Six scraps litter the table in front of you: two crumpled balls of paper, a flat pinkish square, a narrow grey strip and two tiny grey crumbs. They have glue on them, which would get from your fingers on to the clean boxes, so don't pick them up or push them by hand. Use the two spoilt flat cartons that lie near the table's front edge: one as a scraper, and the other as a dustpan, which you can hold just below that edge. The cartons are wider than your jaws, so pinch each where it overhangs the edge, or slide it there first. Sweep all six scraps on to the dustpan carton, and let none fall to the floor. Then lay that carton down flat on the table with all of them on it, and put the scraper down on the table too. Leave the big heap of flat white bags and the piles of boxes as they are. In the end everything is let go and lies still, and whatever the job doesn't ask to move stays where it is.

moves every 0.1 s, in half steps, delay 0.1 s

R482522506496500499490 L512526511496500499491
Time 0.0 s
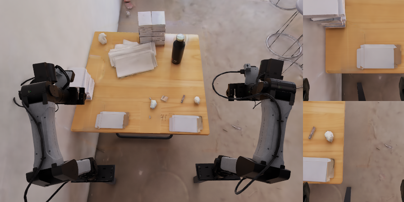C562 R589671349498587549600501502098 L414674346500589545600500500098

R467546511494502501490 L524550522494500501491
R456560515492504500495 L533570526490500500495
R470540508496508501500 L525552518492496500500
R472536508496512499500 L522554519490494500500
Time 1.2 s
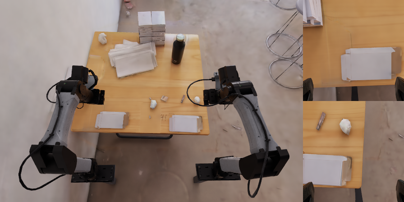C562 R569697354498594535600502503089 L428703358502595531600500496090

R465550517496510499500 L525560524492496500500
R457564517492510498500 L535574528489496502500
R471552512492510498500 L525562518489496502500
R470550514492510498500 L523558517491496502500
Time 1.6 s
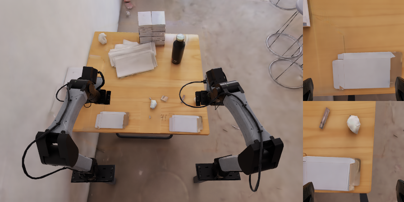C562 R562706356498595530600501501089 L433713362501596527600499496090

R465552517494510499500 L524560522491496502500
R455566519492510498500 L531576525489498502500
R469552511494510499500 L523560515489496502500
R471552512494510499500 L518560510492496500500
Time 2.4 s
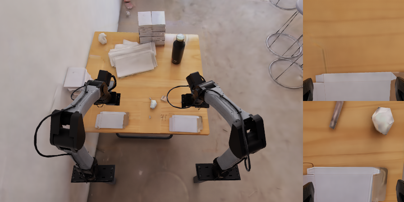C562 R549725361499597522600501498089 L440734369501598521600499497089

R478568507494508499500 L505578497496498501500
R487548503497506497500 L503554495
R491540504 L503530495
R495536503 L503512497
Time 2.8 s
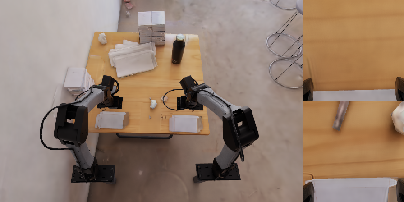C562 R546734361500598520600501496089 L440743369501598519600500497089

R498538502 L504506501
R498536500498504498500 L502506500
R498530502 L504506501
R498526502 L504506501
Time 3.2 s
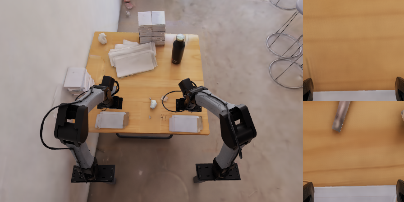C562 R546740362500598519600501496089 L440743368501598519600499497089

R498524502 L502506500
R498524502 L500504500
R500524502
R500518500
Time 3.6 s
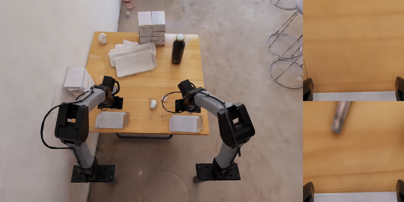C562 R545743362500598519600501495089 L441744369501598519600500498089

R500512500
R500508502
R499508504
R500508502
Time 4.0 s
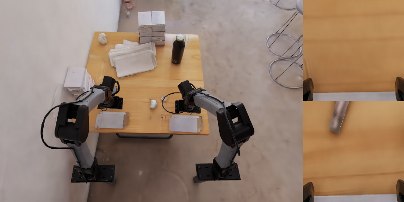C562 R545743362500598519600501495089 L441744369501598519600500498089

R500506500
hold
hold
hold
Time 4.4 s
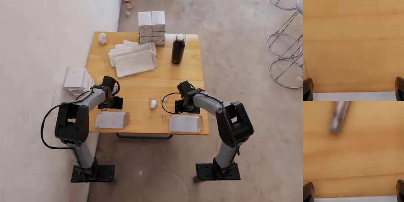C562 R545744362501598520600500494089 L441744368501598519600500498089

hold
hold
R500508500 L500510500
R500518500 L500518498
R501526496 L501526496
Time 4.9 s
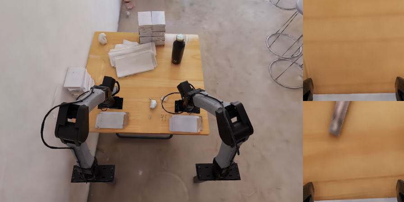C562 R545745362501598521600500494089 L441745369501598520600500498089

R501528494 L499528496
R501518496 L500516498
R501512494 L498506498
R501512476 L498504483
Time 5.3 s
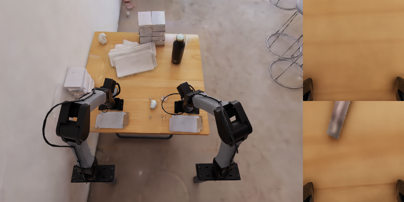C562 R545747363500598521600501494089 L441748368501598519600500498089

R501512461 L497504469498498500500
R499512449494496499500 L496504454496492499500
R498514438490490500500 L495506441494486501500
R498514436490486500500 L493504441496480501500
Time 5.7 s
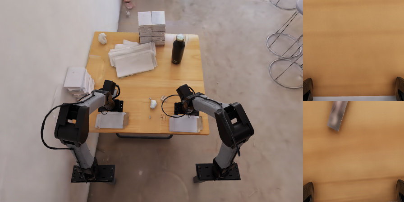C562 R545747360501597524600501494089 L440748365500598521600500499089

R496514436490484498500 L491506441496476499500
R497514448490486498500 L491506457496482501500
R496512452490486500500 L492504461494482501500
R498512452490486500500 L492504461494482501500
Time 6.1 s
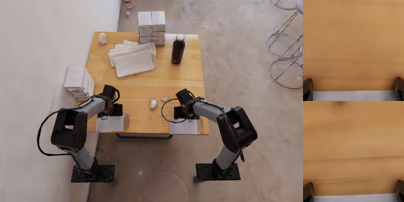C562 R544747354500597524600501498089 L440748359498598521600500509089

R497514448490484498500 L493504459496484499500
R499512457490486498500 L493504466496488499500
R500514465490488498500 L495504468496490501500
R502512472490490500500 L494504470496490501500
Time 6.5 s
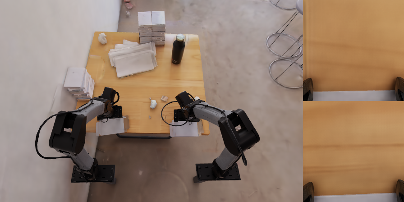C562 R543747352499597524600501501089 L439748356497598521599500515089

R502512472490490500500 L495504468496488501500
R502512472490490500500 L493504466496488501500
R502514472490490498500 L493504466496488499500
R501512478490492498500 L494504472496492499500
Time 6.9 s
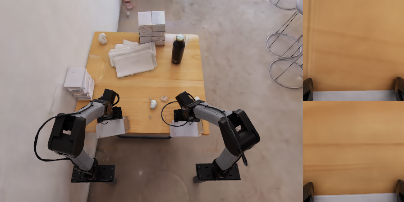C562 R543747351499597524600501502089 L439748353496598521598500521089

R503512478490494498500 L494504480496496499500
R503512478490494498500 L496504483494498501500
R501512478490494498500 L496504483494498501500
R501512478490494498500 L497504485
R502512480490494498500 L497504487
R502512480490494498500 L497504487
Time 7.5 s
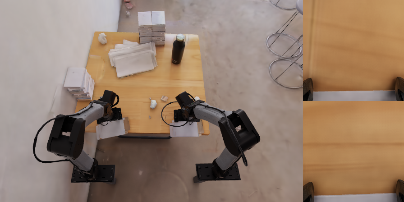C562 R543747351499597524600501502089 L439748352495598521597500522089

R500512480490494498500 L497504487
R500512480490494498500 L498504489
R500510480492494498500 L500504492
R500512480492494498500 L499504494
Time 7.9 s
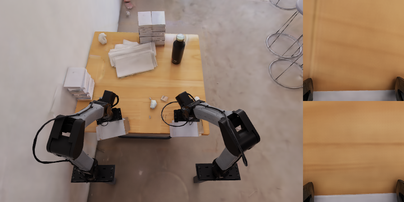C562 R543747351499597524600501502089 L438748351495598520597500524089

R500512480492494498500 L499504496
R502512480490494498500 L499502496
R502512480490494498500 L499502496
R502512480492494498500 L499504496
R502512480492494498500 L500502498
R502512480490494498500
R502512480490494498500
R500510480492494498500
R500512480492494498500
R502512480492494498500
R502512480490494498500
R502510480490494498460 L497492514
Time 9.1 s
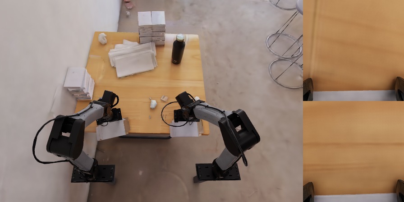C562 R543747351499597524600501502089 L438748351495598519597500524089

R502508480492494498460 L494482527
R504506484492496500474 L493452533
R505502489494498499492 L493424539509502498500
R506500491 L495414550517500496500
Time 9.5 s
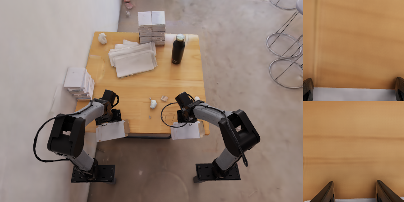C562 R543747349498598522600501505044 L437747347493599510598505521089

R506500493 L495394558530500494500
R506502493 L493380552532502493500
R506502493 L488370546534502493500
R505498503 L484368546536504494500
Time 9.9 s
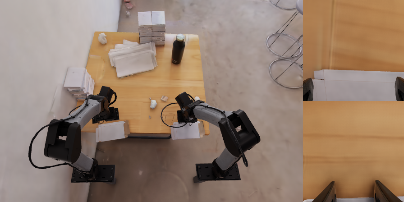C562 R543747349498598522600501505042 L435735347493599511598505519089

R505494515 L481372539538508494500
R502490529 L478372534538508496500
R497490532 L484394535534506495500
R488464536508508512500 L478376532536510496500
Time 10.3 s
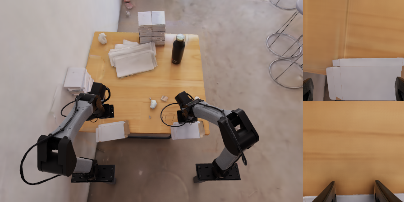C562 R543747349500598518600499507042 L432724346494598518599504515089

R476440542514516522500 L469354520536512496500
R456414539521524535500 L464326516542516497500
R457416544524522532500 L477358528542512497500
R449398538526526539500 L477362521539514499500
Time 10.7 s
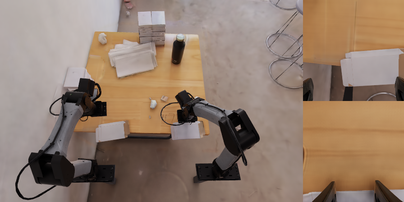C562 R541744348495598517600504503042 L427707344495597526600502509089

R444412529524526538500 L475376511533512499500
R440416521526526541500 L471364510537512498500
R437426515524526540500 L475362509539514499500
R457444511517522533500 L483388513533510497500
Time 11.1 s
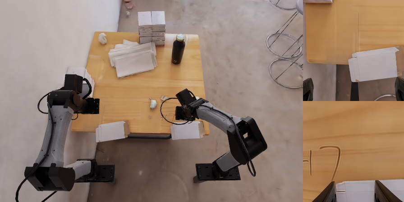C562 R534735349481594527598521494042 L422691342498594533600502503089

R444452502516526536500 L492420517529508498500
R430454492521528542500 L496444516523504499500
R442456495517526535500 L496452516521500499500
R443458491516530538500 L495450515523498499500
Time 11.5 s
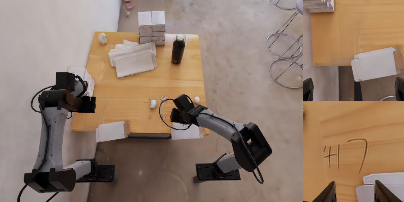C562 R526734345472590533594533490042 L422688342499593536600501498089

R433460495521534544500 L494450517523498497500
R446462496516528536500 L494450517523496497500
R448462494514532536500 L497458514519498498500
R437456496519536541500 L500472508513498499500
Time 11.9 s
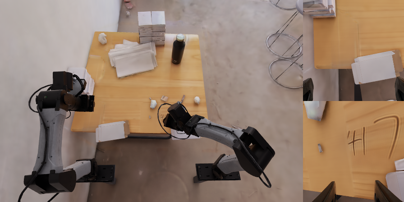C562 R516734340461582541586549484042 L421683343500591542600501499089

R449456499516532536500 L499488506506498499500
R451458499516534538500 L499496504
R439456499519538543500
R451458501516532536500
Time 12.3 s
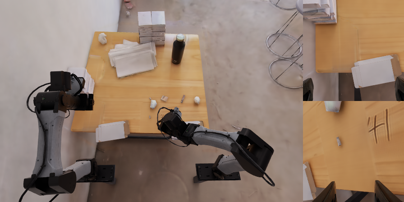C562 R505732335451570551574565482042 L421681344500589545600501499089

R453470498513536536500
R446470496516538540500
R455470500513532534500
R457472499513536536500
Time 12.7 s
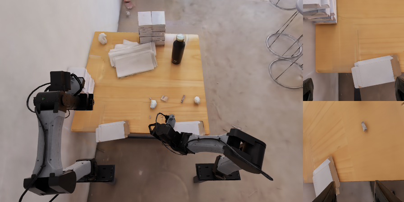C562 R495732330446560559562575479042 L421681344500589545600501499089

R445466498515538542500
R455468498513532536500
R453470500512534538500
R436456500518536547500
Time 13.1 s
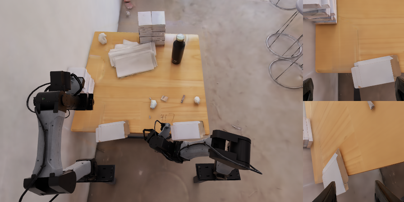C562 R488734326446550568550584478042 L421681344500589545600500500089

R444458502516532540500
R442464503516532540500
R431464505519534545500
R438470504514530538500
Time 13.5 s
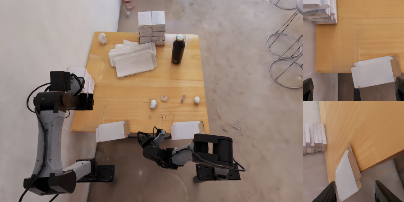C562 R478735322446536576535592481042 L421681344500589545600500500089

R442482501515528534500
R436480504517530541500
R438486502516526536500
R442500501516526530500
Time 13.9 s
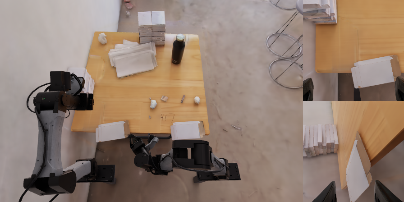C562 R468740319449524583522596486042 L421681344500589545600500500089

R440502503516526528500
R438508501517524526500
R449508501516522520500
R460502505514520518500
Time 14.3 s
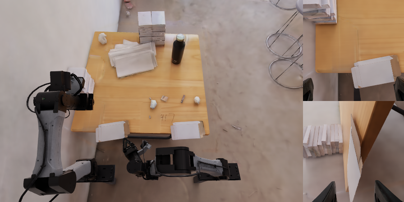C562 R459746318454513588511599492042 L421681344500589545600500500089

R467494509511516515500
R472490508509514514500
R474486506507512514500
R474486505507510514500
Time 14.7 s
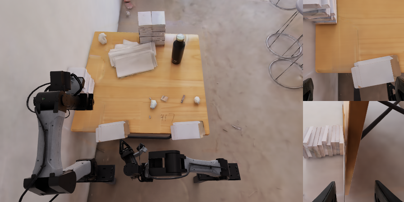C562 R455750318457507590509600497042 L421681344500589545600500500089

R477484503505510513500
R479484503505510513500
R479482503505508515500
R479484503505508515500
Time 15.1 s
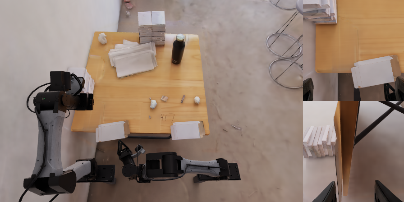C562 R453752318459504591507600499042 L421681344500589545600500500089

R483484504503508513500
R487478505501508513500
R488472506501506513500
R488472506501506515500
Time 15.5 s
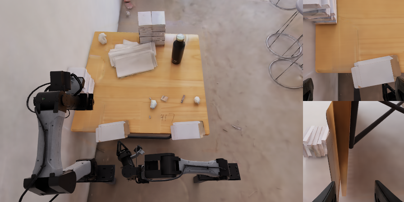C562 R452753317460503591508600500042 L421681344500589545600500500089

R488472506499506514500
R488472506499504514500
R493478505499504512500
R495482505500502510500
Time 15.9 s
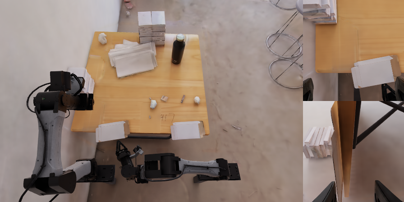C562 R451752318461502592506600501042 L421681344500589545600500500089

R495486503500502508500
R499494504
R500496502
hold
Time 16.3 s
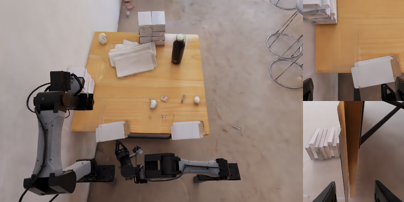C562 R450750318462500592502600501042 L421681344500589545600500500089

hold
R496490509500502500500
R492480517500506502500
R488478518
R491480523500506502500
R492482527499506504500
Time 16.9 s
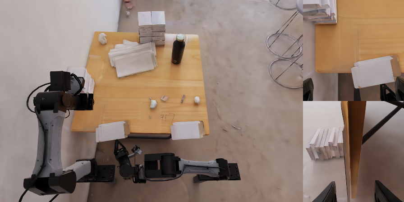C562 R449749318463500593502600501042 L421681344500589545600500500089

R492482527499506504500
R490484524
R494488519
R497490514
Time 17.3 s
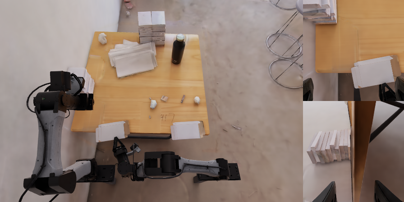C562 R448747322465500594500600500042 L421681344500589545600500500089

R498494510
R496494507
R496494507
R498494508
R498492508
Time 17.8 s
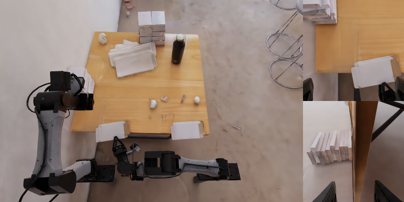C562 R448748322465500594500600500042 L421681344500589545600500500089

R497492505
R496492501
R496492499
R496490499
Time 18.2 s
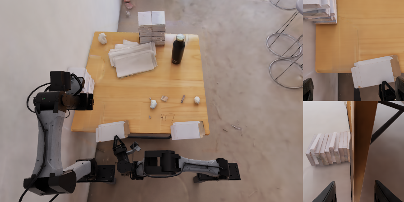C562 R448748323466500594501600500042 L421681344500589545600500500089

R498492500
R498492500
R498492500
R498492500
R498494500
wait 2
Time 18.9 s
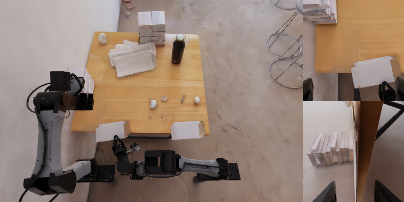C562 R448747323466500594500600500042 L421681344500589545600500500089

hold
hold
R500502500500500500460 L500502500500500500460
R500502500500500500460 L500502500500500500460
R500502500500500500483 L500502500500500500473
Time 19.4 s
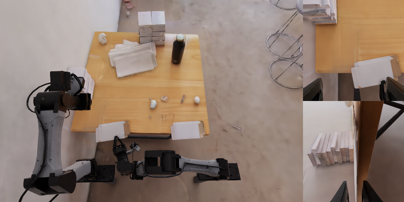C562 R448747323466500594500600500010 L421681344500589545600500500059

L500502498498500500492
hold
hold
hold
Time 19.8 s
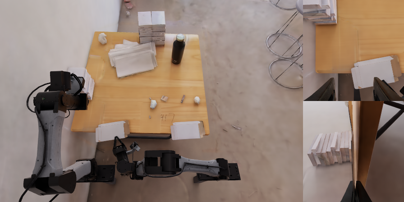C562 R448747323466500594500600500003 L421681344500589545600500500042

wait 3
R502474511492498498498
R505448522486496497498
R506432526483496502498
R517434535481492504498
R525446536478484499498
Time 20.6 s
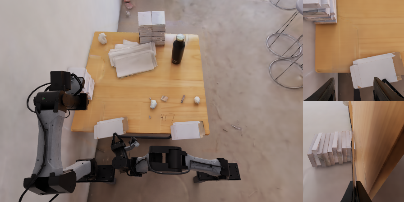C562 R447737327464509593505600493003 L421682344500590545600500500042

R536460539477476495498
R538468541475468492498
R538486539476462487498
R539502535478456481498
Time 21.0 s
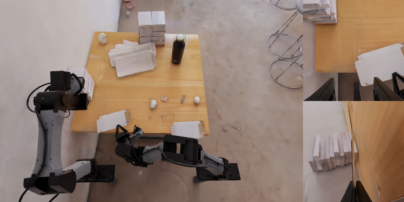C562 R454728336455522586512598482003 L421681344500589545600500500042

R541508530477452476498
R541510526479448473498
R538504523479446475498
R536504520481444473498
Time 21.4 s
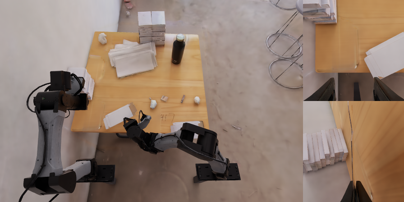C562 R463727345442538572527592473003 L421681344500589545600500500042

R537506519481444473498
R537506517481442475498
R534502514482446478498 L526512492505496489500
R522490513487448485498 L551526483507490479500
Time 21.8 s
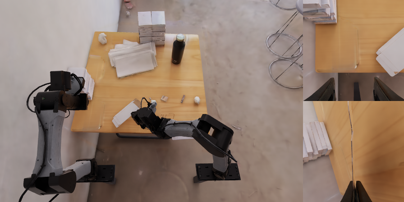C562 R473729352437558551548581467003 L422681344500589545600500500042

R506476510494454492498 L561534477506488475500
R508472512494456492498 L568538472505484466500
R515474516492456490498 L574544473504482462500
R514474518495460493498 L568544472502482466500
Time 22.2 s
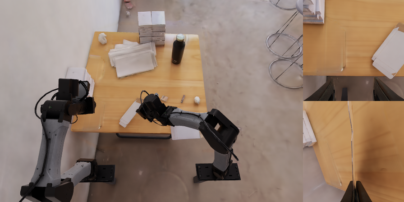C562 R478728355434568533561573469003 L432686341509585551599487504042

R515476524497460495498 L570544471502480464500
R518488520494458490498 L572546471502478462500
R516496520494462490498 L562544471500480465500
R517508524492460488498 L560546470500476465500
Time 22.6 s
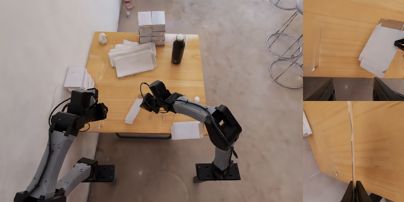C562 R483722360433572520567570475003 L443690338520581555596472507042

R519514523491458486498 L561548473500476465500
R517514526494462490498 L551548473498476471500
R518510531496460491498 L548548476499472469500
R522510530492458488498 L554548477501472467500
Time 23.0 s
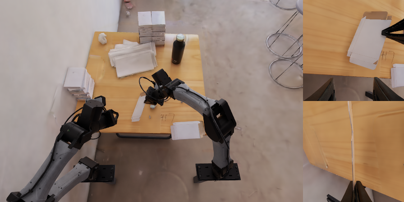C562 R489720364439579502577561481003 L456695333532573561588453510042

R518512531494462490498 L546550479498472471500
R517518533497464493498 L544552479498470473500
R518524529495464493498 L547550482503470470500
R517526526495468493498 L539548482502472474500
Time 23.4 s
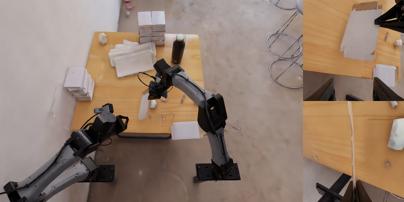C562 R494718369446583487584553490003 L469701329541565564577438514042

R511542523499476496498 L535550483502470474500
R507554516499482496498 L542548485505468470500
R505556505497486495498 L538550486502472474500
R508562502495490493498 L534556487501470476500
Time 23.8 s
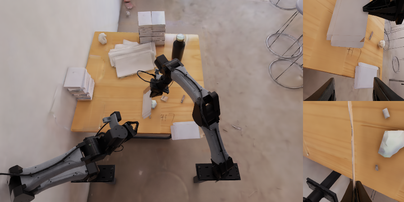C562 R495720372448584483585552498003 L479705325546557568566426517042

R510566502495494493498 L538554486504470474500
R513564499495496493498 L534552487503472478500
R527562498494498490498 L530554486505472479500
R540552495493498486498 L536552486508472473500
